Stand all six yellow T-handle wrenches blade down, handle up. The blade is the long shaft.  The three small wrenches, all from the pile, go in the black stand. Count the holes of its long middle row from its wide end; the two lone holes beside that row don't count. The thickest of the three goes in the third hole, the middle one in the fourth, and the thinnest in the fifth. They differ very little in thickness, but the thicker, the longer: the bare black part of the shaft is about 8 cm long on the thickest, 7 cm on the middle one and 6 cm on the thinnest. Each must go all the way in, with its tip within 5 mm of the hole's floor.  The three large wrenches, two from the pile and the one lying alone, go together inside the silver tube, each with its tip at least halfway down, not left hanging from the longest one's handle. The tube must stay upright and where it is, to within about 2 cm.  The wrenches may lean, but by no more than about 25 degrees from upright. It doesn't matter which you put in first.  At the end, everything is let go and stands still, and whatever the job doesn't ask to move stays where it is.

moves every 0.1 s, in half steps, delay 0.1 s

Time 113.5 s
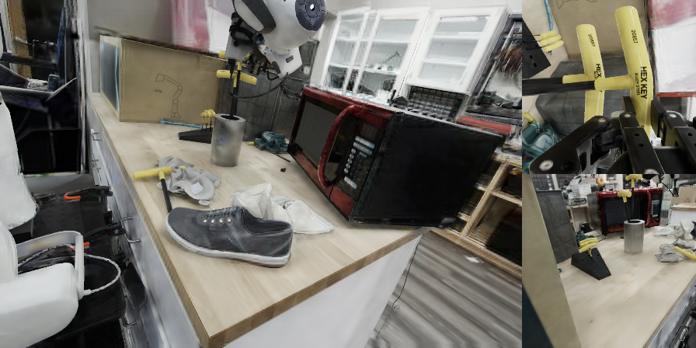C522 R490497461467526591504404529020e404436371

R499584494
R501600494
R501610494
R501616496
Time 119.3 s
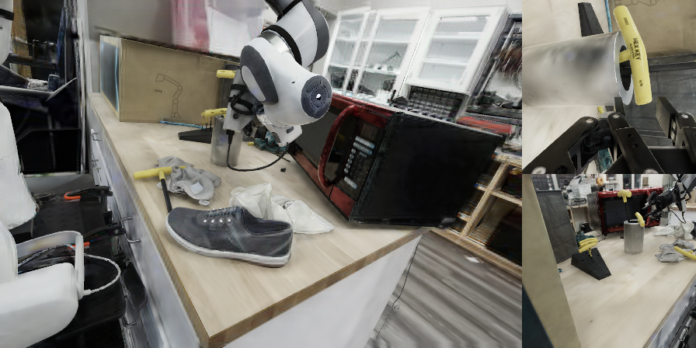C522 R491536437459537583507410543036e419444375

R406538436401480514500
R396550434395484496500
R386560431397486484500
R375568430404488465500
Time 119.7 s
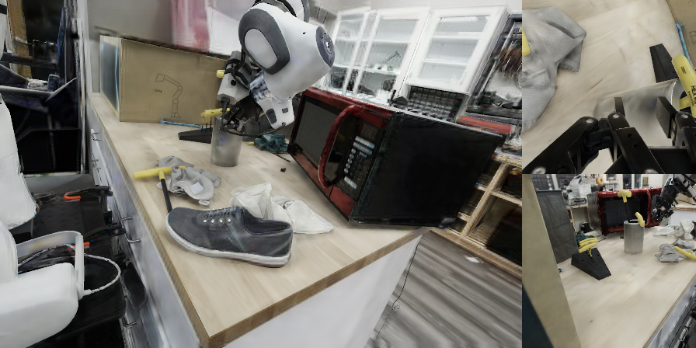C522 R478544425447571546500445584036e409439373

R367574427411486452500
R374576435425484436500
R383574441437482426500
R407564456455482425500
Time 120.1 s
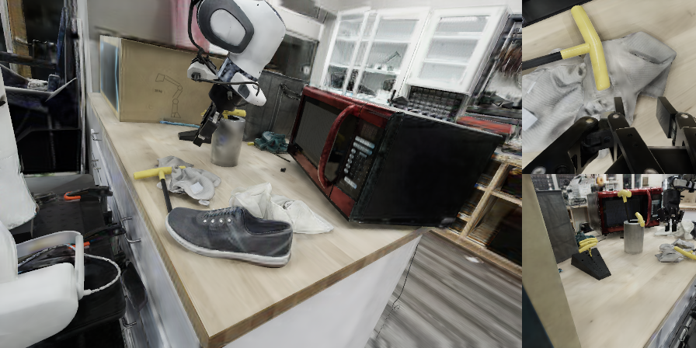C522 R463556414466594500481493598036e393433367

R427554468470482429500
R451538479486486445500
R468528484494490458500
R481514491500496474500
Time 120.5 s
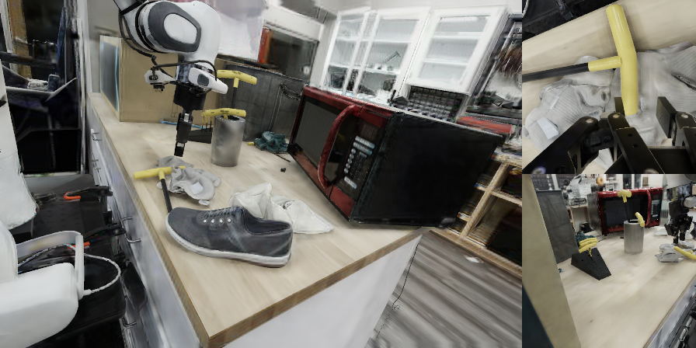C522 R455564410495598483472515595036e382431360

R489504493504500483500
R494498497505502489500
R496496499505502491500
R496498501505502493500
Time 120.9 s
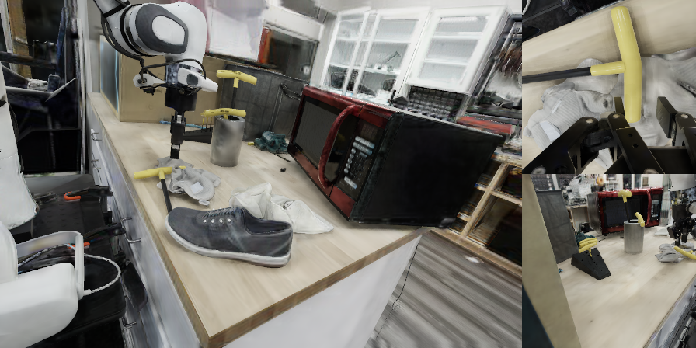C522 R454565409500598482472517594036e379431358

R494498501503502494500
R494500501503500495500
R496498499
hold
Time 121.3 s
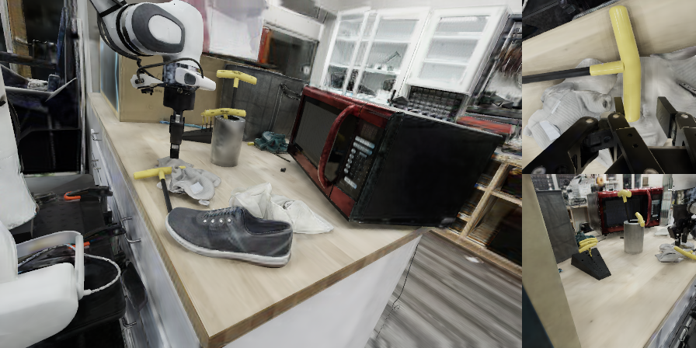C522 R454565410502599484472516595036e377431357

hold
hold
hold
hold
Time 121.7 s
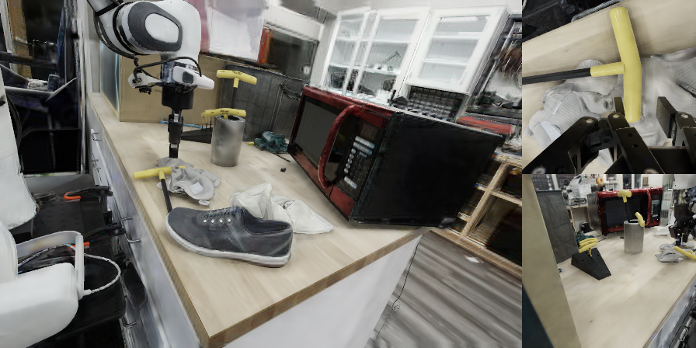C522 R454564409503599485473516595036e377431357

hold
R500514498
R499526496
R501540492
R501552490496500501500
R503554490
R503552492
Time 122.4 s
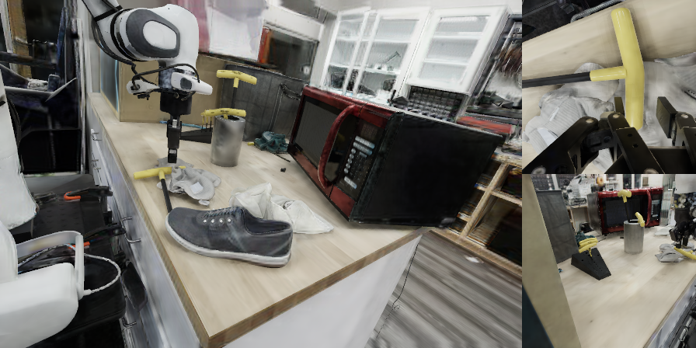C522 R453569408503599484472516595036e379431359

R503542494
R505534495
R506524497
R506518497
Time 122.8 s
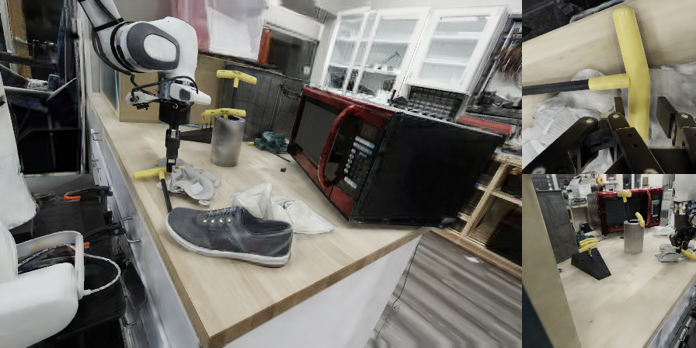C522 R453574407503599483472517594036e382431362

R504512499
R504512499
R504512497
R504512497
R504512497
R504512497
R504510497500502502464
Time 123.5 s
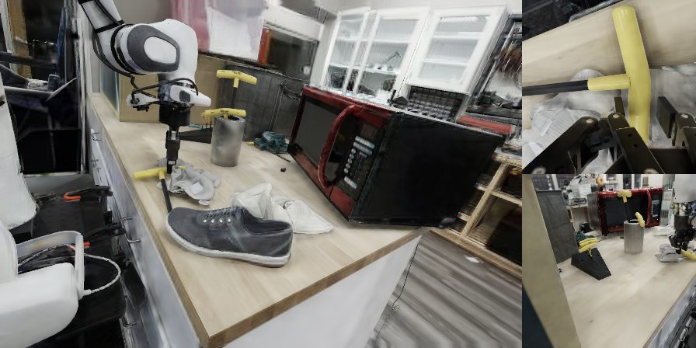C522 R453575407503599484472517594036e383431362

R504510497500502502464
R501510496498502502468
R501510494498502502476
R499508496498502502480
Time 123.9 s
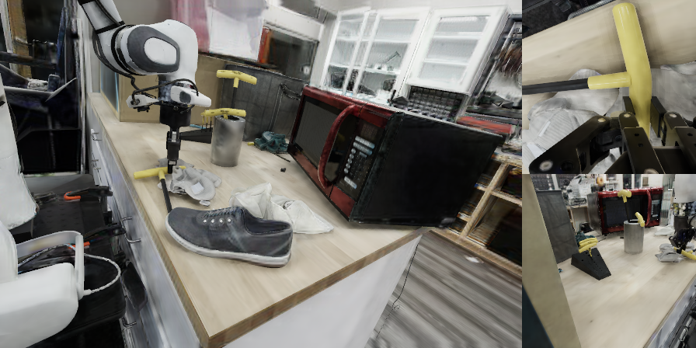C522 R454575407504599484472516595021e383431362

R499508496498502502480
R499508496498502502480
R499508496
R499508496
R499508496
R499508496
R499508496
R499508496
R499508496
R499508496
R499508496
R499508496
R499508496
R499508496
R499508496
R499508496
R499508496
R499506496
R499506496
R499484496
R500462498
R502430502505510509490
R503398508513518518490
R512356531528530530490
R519326550544536540490
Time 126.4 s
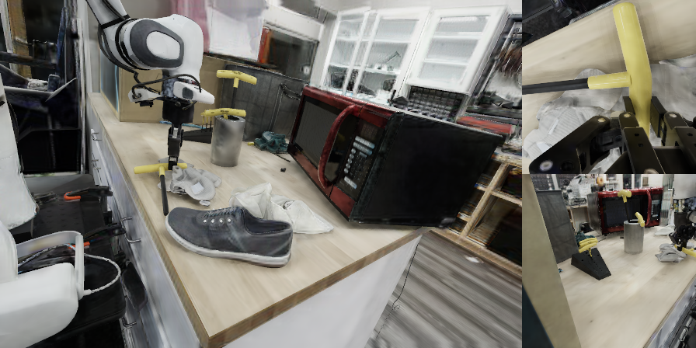C522 R455568407496599487482512598020e381431360

R524310571554532543490
R524306584560526542490
R525308593561516536490
R524312602565510531490
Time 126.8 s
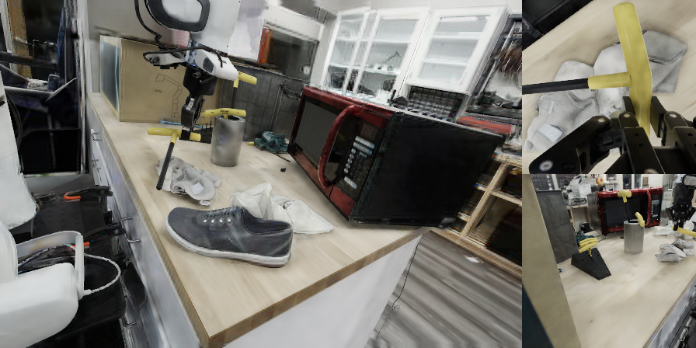C522 R462544415479596516502484599020e378431354

R527314605566504527490
R527314607570502523490
R531314607573498518490
R533316608575496514490
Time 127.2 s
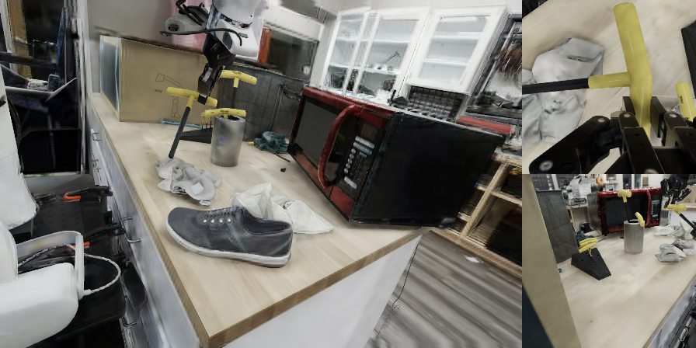C522 R468521428472584547513455588020e380432352

R537316608578494507490
R537314608581492503490
R539312610588490496490
R539310608595488489490
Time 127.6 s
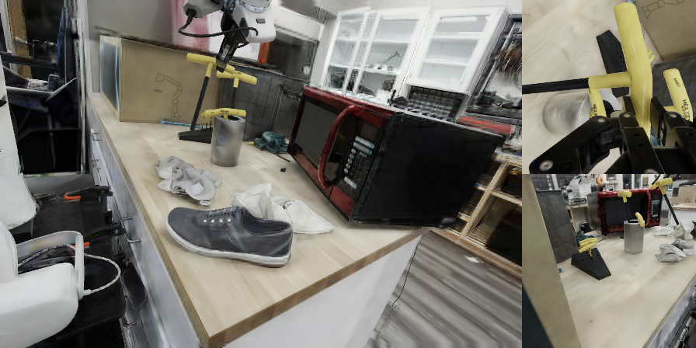C522 R475499441472560575517426565020e383432353

R539318606581488487490
R540326601567488487490
R533362592543488490490
R528394585527488492490
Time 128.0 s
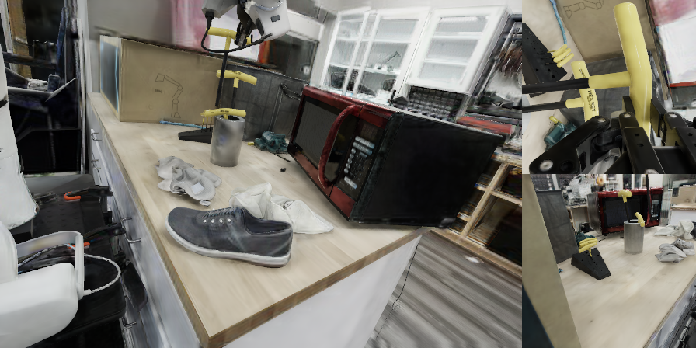C522 R483480454474534590513409538020e388432357

R514438561517488494490
R501464540515488494490
R493466525516488496490
R486458518516490496490
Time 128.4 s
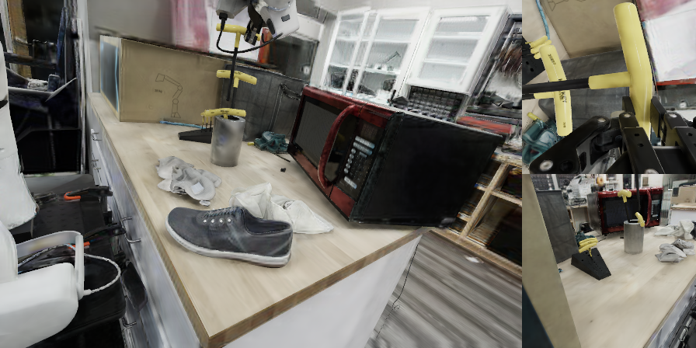C522 R487481460474534590512408538020e392432362

R484446514516490496490
R482438515516490496490
R482436515518490496490
R480438515518490496490
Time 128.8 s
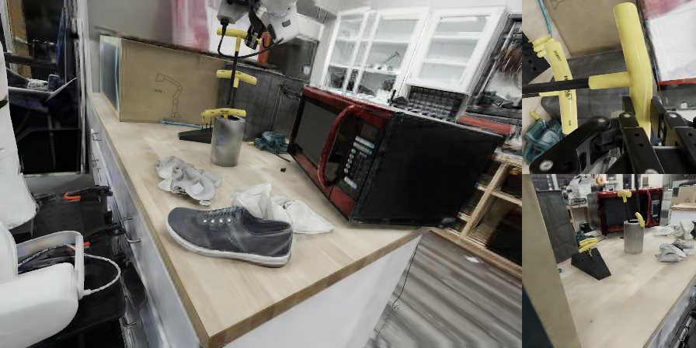C522 R487481460473533591511408537020e393433363

R484448512514492496490
R487466508508494497490
R491482505
R494494501
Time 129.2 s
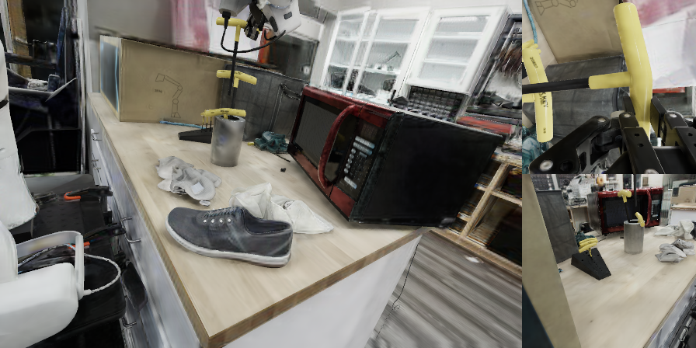C522 R486474462470528591508406532020e393433363

hold
hold
hold
hold
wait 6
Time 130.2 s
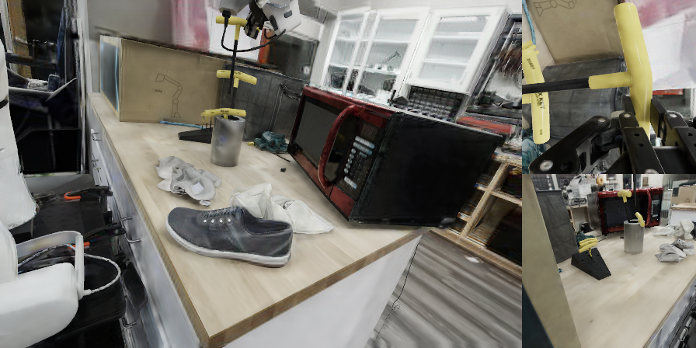C522 R485474462470528591508406532020e393433363

hold
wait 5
R502514500
R502528500
R504540499
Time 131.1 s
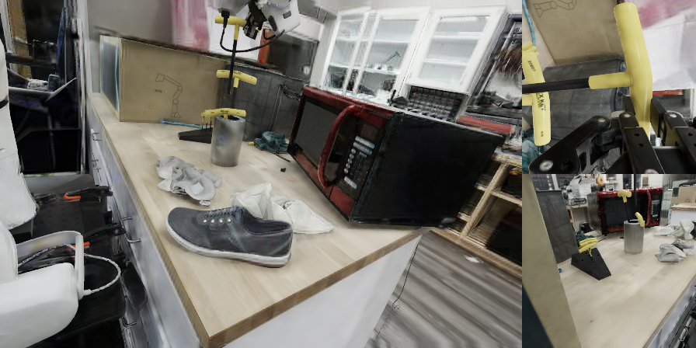C522 R485475461470528591509405532020e393433363

R506548499
R512550498
R516552498
R518552500
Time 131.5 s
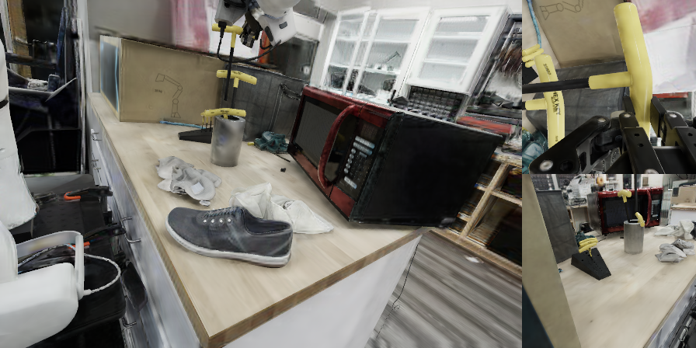C522 R483481461469528591508406532020e394433363

R518552500
R518552500
R518552500
R518556498
